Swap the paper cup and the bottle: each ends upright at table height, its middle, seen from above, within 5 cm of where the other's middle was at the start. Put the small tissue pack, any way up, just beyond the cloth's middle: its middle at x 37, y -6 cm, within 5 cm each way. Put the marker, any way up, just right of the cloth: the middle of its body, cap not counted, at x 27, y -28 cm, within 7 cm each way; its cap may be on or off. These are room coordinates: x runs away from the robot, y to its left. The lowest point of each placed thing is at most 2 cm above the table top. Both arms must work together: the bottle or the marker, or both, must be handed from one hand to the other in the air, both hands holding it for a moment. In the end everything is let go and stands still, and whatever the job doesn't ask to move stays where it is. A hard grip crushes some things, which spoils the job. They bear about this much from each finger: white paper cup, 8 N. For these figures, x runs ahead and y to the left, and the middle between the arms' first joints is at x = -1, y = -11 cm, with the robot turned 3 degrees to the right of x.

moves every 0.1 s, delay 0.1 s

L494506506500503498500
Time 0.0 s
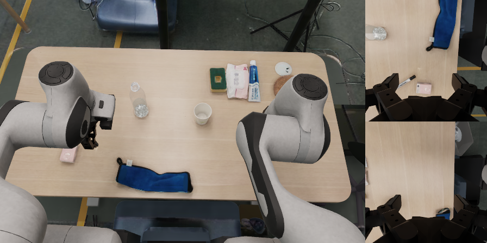C566 R563710327499600502493502400085e555629207 L437713334500600501496501400085e431628216

L488512512500507497500
L481519519499510495500
L480521522499511495500
L480520524499511495500
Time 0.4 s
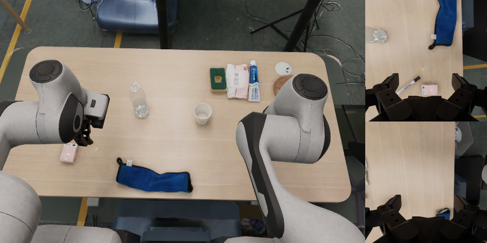C566 R563710327499600502493502400085e555629207 L432718339505600501485502401085e429625223

L481520523498511495500
L481520522498511494500
L481520523498511494500
L480520522498511494500
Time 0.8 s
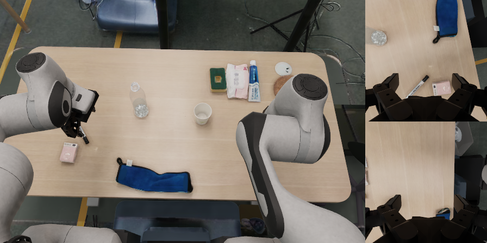C566 R563710327499600502493502400085e555629207 L423727348512599497469501405085e427621238

L481520522498512495500
L481520523498512495500
L481520523497511495500
L481520523496511495500
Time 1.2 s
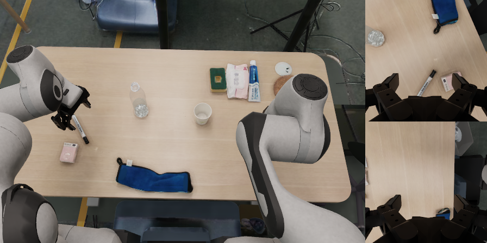C566 R563710327499600502493502400085e555629207 L415735356518598492453501411085e426621256

L480520523496511495500
L480520523497511495500
L480520522497511495500
L480519522496511495500
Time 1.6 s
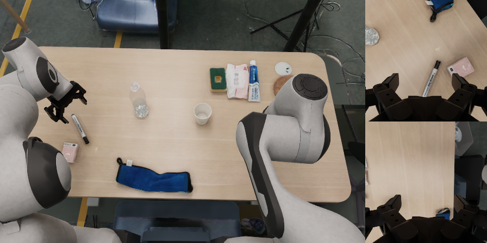C566 R563710327499600502493502400085e555629207 L406744365522596484440501420085e427624276

L479519522496511495500
L479520523496511496500
L479520522496511496500
L481519522495512496500
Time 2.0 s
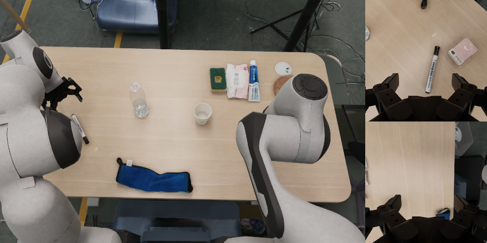C566 R563710327499600502493502400085e555629207 L397752373524594475427500431085e426633294

L481518522495511496500
L488511514497506497500
L490509512498505498500
L490508510498506498500
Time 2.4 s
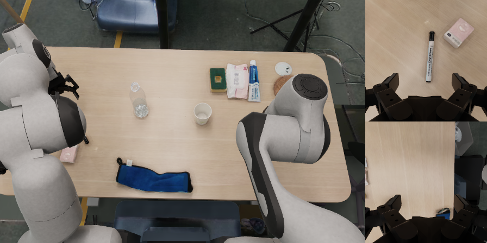C566 R563710327499600502493502400085e555629207 L391759380524591467419501441085e423643308

L488512512497506499500
L492510508497504499500
L495505506498503499500
L494502505499503499500
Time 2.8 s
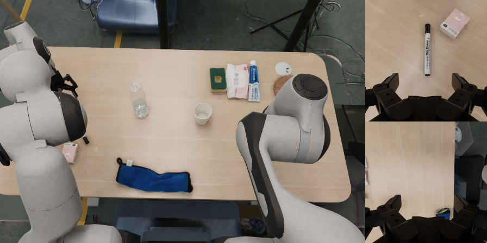C566 R563710327499600502493502400085e555629207 L388763383524590463415500447085e421649313

L493506506499503499500
L494507505498503499500
L496504504
L496503504499502500500
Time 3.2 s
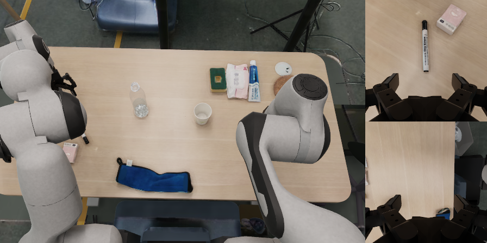C566 R563710327499600502493502400085e555629207 L385764385523589460413501450085e420653315

L496504503499503500500
L496505504499503499500
L497503503
L498501501
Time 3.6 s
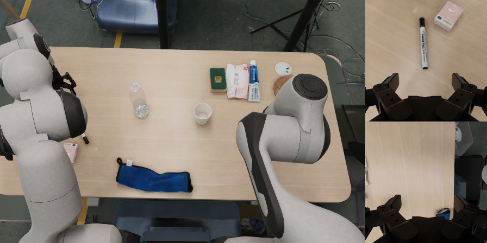C566 R563710327499600502493502400085e555629207 L384766387522588459412500453085e419655317

hold
hold
hold
hold
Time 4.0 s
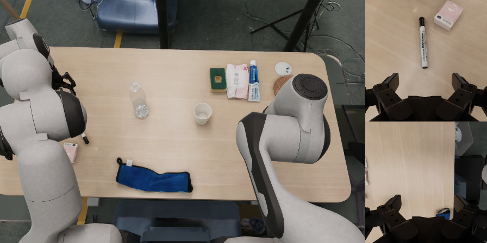C566 R563710327499600502493502400085e555629207 L384766387523588459411501454085e419656317

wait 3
L504505493500498501475
L509509486500497500475
L514516479500497500479
L514518479500496500489
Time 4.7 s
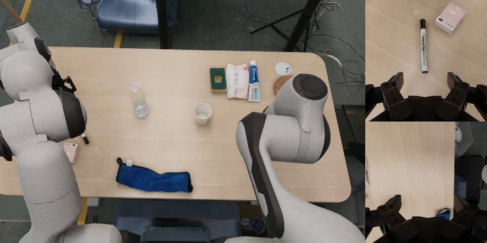C566 R563710327499600502493502400085e555629207 L386768383524588459413501451066e419654316

L509513487
L506512491
L505512493
L507515491501499500500
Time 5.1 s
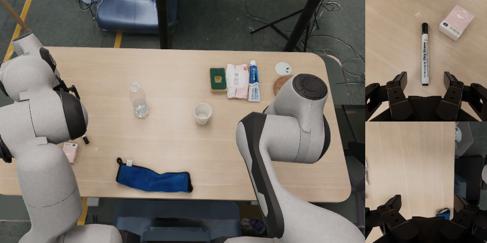C566 R563710327499600502493502400085e555629207 L390774378525588459414500448060e421652315

L505514494
L503509497
L502507498
L502508498
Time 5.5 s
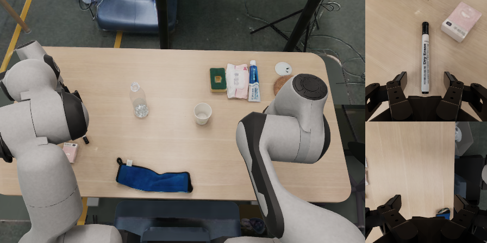C566 R563710327499600502493502400085e555629207 L391779375525588460415500447060e421652315

L501506499
L501506499
L501506499
L501507499
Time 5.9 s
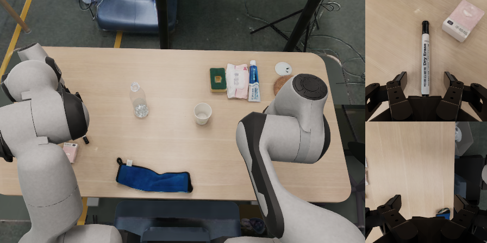C566 R563710327499600502493502400085e555629207 L392781374525588460415500447060e421652315

L501506500500500500460
L501504501500500500460
L500502501500500500460
L500501501500500500460
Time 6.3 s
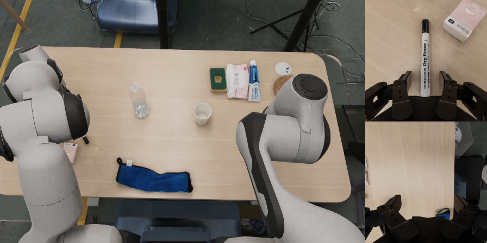C566 R563710327499600502493502400085e555629207 L392782374525588460415500448041e421653316

L500501501500500500464
L500501501500500500474
L500501500500500500484
L500501500500500500487
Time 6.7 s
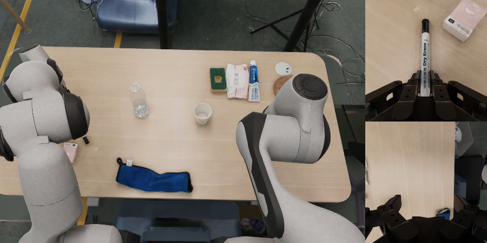C566 R563710327499600502493502400085e555629207 L392782374525588460415500448014e421653316

L500501500500500500487
R490504501500500501500 L504493498500500500487
R481507502500500503500 L508485496
R471511504500499504500 L515475491500498500490
R470512505500499505500 L519471487500496501490
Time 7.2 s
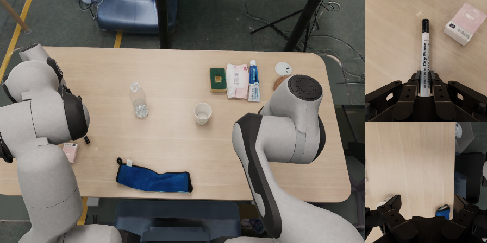C566 R558712327496600502494501400085e555629208 L394779373526588460415501447014e422650314

R479509504500500503500 L514481489
R478509504501500503500 L514486489500496501490
R472511504501499504500 L517488488500494500490
R464514505500499506500 L525486484501491500490
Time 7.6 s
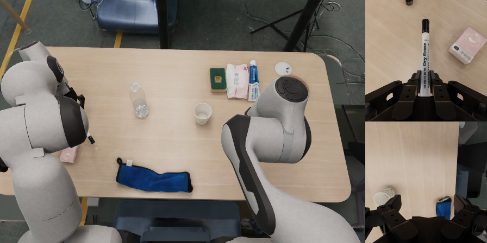C566 R550715328492600502494501400085e557628209 L400771370527588461418500443014e424643308

R465515505500500505500 L527486484501489500490
R467513506500500505500 L527492483501488500490
R466513504500499505500 L526495483500487500490
R466513505500499505500 L526494484501487501490
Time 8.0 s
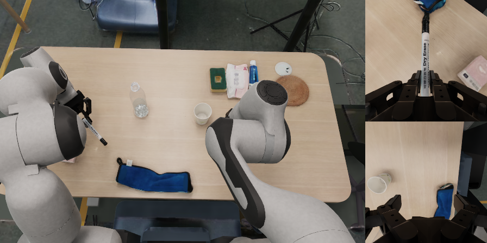C566 R534721330483599502495501400085e559625215 L412766362534588466430500429014e427635298

R467513506501499505500 L527493484501487500490
R466513505501499505500 L528494484501487500490
R465514504500500505500 L527494483500487500490
R466514505500500505500 L527494484501487501490
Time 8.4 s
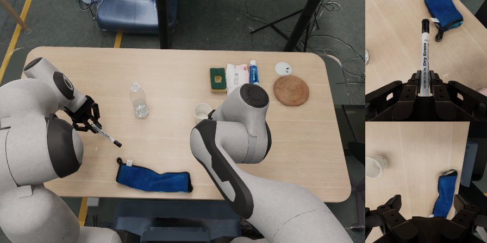C566 R520726331476597502497501400085e559623221 L423763356540588474445500417014e428629288

R466513506500499506500 L528493484501487500490
R466512506500499506500 L528494483501487500490
R466513505500499505500 L527494483500487500490
R465513505500499505500 L527494484501487501490
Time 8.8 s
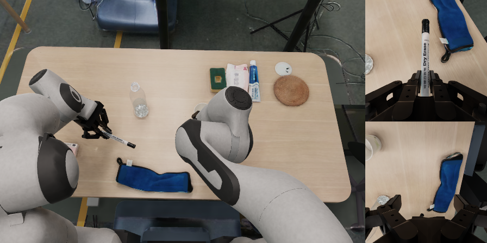C566 R506732333469595501498500400085e558621230 L434761349544588482462500408014e429624276

R465513505500499505500 L527494483501487501490
R466513506500499506500 L527494483501487500490
R468512505500499505500 L526494484500488500490
R479508503500500503500 L516496491501493500490
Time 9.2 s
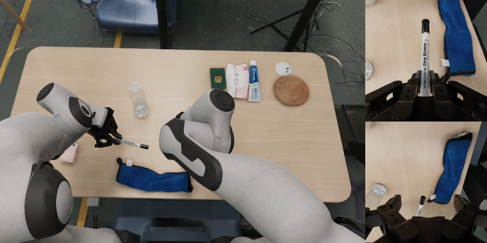C566 R493737334462593500499500400085e555620240 L445758343546588490480500402014e430621265

R483506503501500503500 L513497493501494501490
R483505502501500503500 L512498494500493500490
R480508502500499503500 L514497491500494500490
R488506502 L509498495501496500490
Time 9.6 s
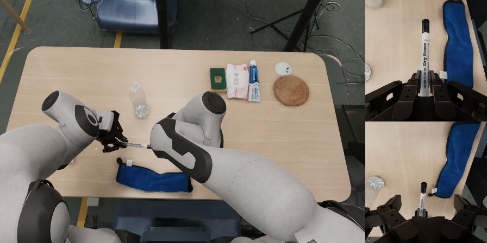C566 R485740335458591501499500400085e553620245 L451757340547588495489500401014e430620258

R492503503 L505498497501497500490
R492503502500500502500 L506499496500497500490
R489504501 L508498495500497500490
R491505502 L507498497501497500490
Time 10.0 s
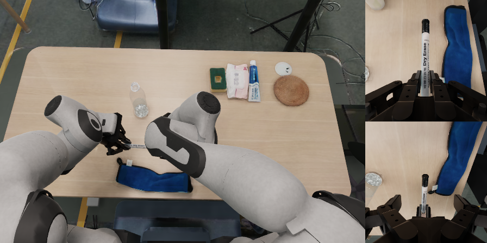C566 R481741336457590500499500400085e551620249 L454756338547588497494500400014e430620255

R494502501 L505499498
R493502501500500501500 L505499497500498500490
R492503501500500502500 L506498497500497501490
R492504501 L505498497
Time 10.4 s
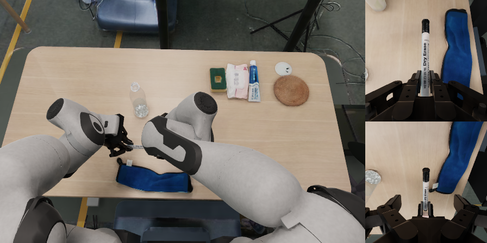C566 R479742336456590500500500400085e550620251 L456756337547588499498500400014e430620253

R495502501 L503499498
hold
hold
hold
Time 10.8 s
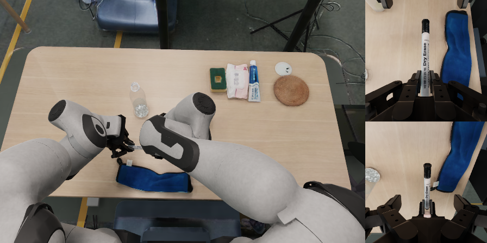C566 R477743336455589500500500400085e549621252 L457755336546589500499500400014e429620251

hold
R496509500500500500463
R493517500500500500463
R490523501500499500467
R490519502501500500476
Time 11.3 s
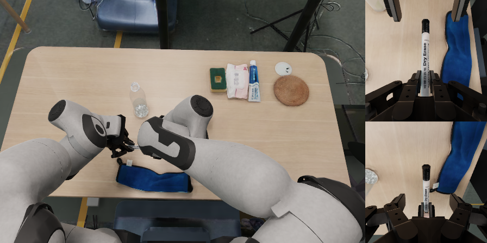C566 R476747336455589500500499400067e547621255 L457755336546589500499500400014e429620251

R491513502501500501485
R493511500500500500494
R495510500
R496508502
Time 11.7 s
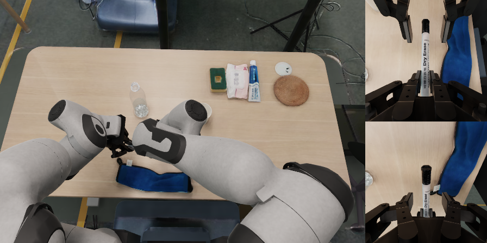C566 R473753336455589500500500400048e544623261 L457755336547589500499501400014e429620251

R496506501
R497503500
R497504500
R497505500
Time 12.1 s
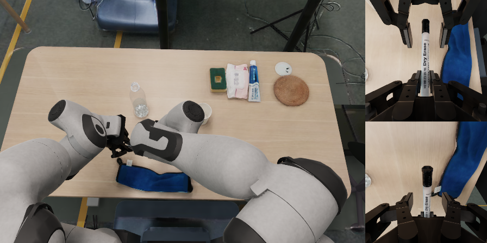C566 R471755336455589500500499400048e542624263 L457755336547589500499501400014e429620251

R497506501
R498504501501500501460
R498502501501500501460
R499501500500499500460
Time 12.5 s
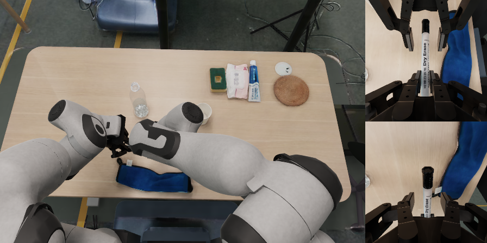C566 R471757336455589500500500400039e541624265 L457755336547589500499501400014e429620251

R499501500500499499465
R500500501500500500474
R500500500500500500484
R500500500500500500487
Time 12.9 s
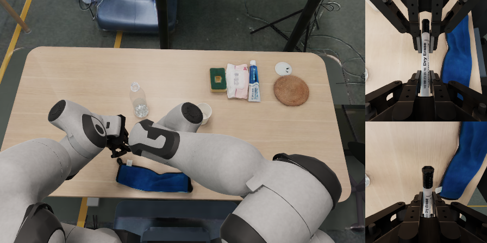C566 R470757336455589500500500400013e541624265 L457755336547589500499501400014e429620251

R500500500500500500487
R500500500500500500487
hold
L500500500500499500540
L500499500500499500540
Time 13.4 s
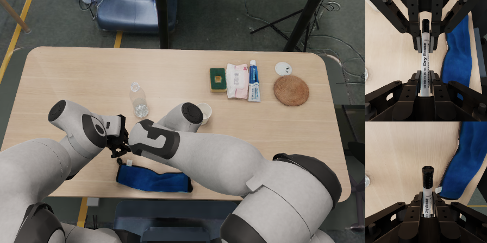C566 R470757336455589500500500400013e541624265 L457755336547589500499501400014e429620251

L500499500500499500540
L499498499500500500540
L494491499500499500540
L489484499500499500540
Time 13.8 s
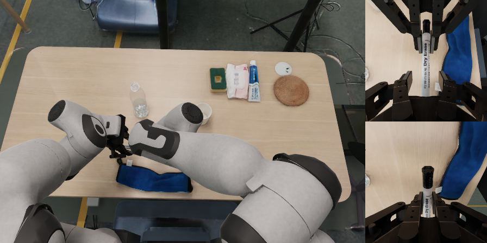C566 R470757336455589500500500400013e541624265 L457755337547588500500501400044e429620251

R510502497 L478482500500493502532
R520503494 L471486500499488504522
R531504491 L470497499499486506513
R533503490 L473503499499484507500
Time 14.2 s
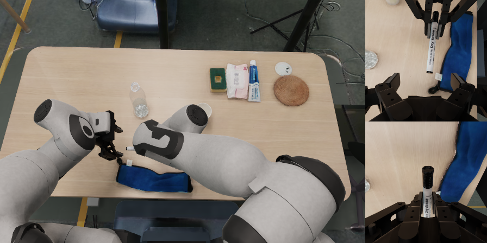C566 R476758335455589500500500400013e543624264 L448749337544590506513501401083e428621242

R533504489 L474507500499483507500
R534504489 L474507500498483507500
R534503489 L473506501498484506500
R534503489 L474506501497484506500
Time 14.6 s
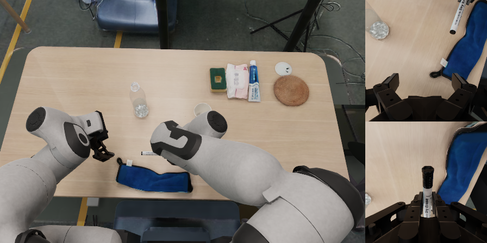C566 R490760331455589500500500400013e547622259 L437751338534593514537500407084e430621239

R533504489 L474508500497483506500
R533505489 L473508501497483506500
R533504489 L473508501497484506500
R534504489 L473507500496484506500
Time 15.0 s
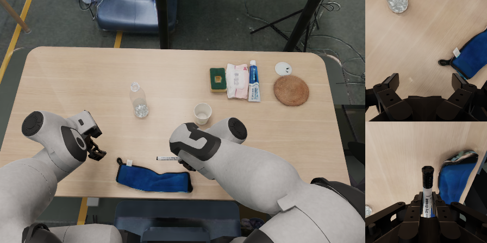C566 R504762327455589500500500400013e551621254 L427754338523596517559500419084e433621241

R533503489 L473507501495483505500
R534504489 L474507502495483505500
R534504490 L473507502495484505500
R534504489 L473507501495484505500
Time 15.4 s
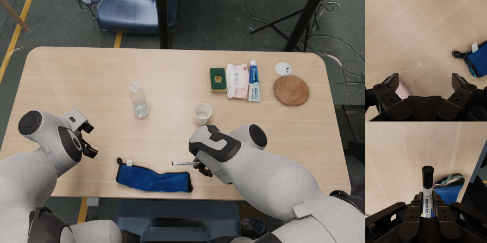C566 R518764323455589500499500400013e554620250 L416757338513598515577500436084e434620246

R533506489 L473507501495483504500
R532507489 L474507501495483504500
R531513491 L474507502494484503500
R528516493 L475506502494484503500
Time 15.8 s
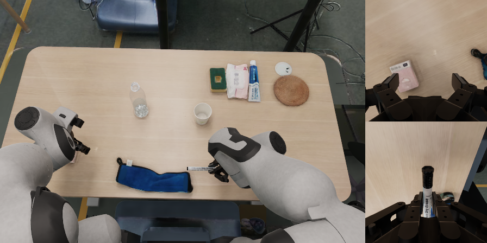C566 R531767319455589501499500400013e557620249 L405760338505599511591500458084e434620253

R517513496 L484504501496490502500
R511513499 L488504500497493502500
R508513500 L489503499497492501500
R511517498 L485504500496492501500
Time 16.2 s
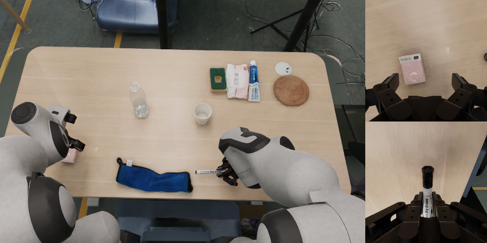C566 R539773317455589500500500400013e557621255 L399762339501600506596500472084e432620258

R508510500 L490502501497495501500
R504507502 L494502501498496501500
R503507501 L494501499499496501500
R504510500 L492502499498496500500
